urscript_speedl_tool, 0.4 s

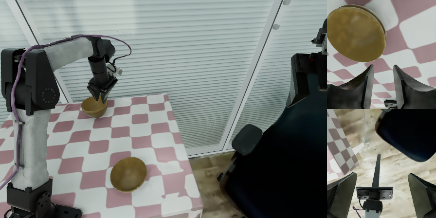R 361 253 307, 9 88 47, 98 0 -18, 87. L -277 442 564, -10 98 20, 92 17 -36, 32. Camera 563, 0 66 75, 100 0 0

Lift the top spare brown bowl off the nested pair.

speedl(in_tool([0.000, 0.000, 0.000, 0.00, 0.00, 0.00]), a=5) # right
rq_move(0) # right
speedl(in_tool([0.001, -0.001, -0.002, 0.00, 0.00, 0.00]), a=5) # left
rq_move(164) # left
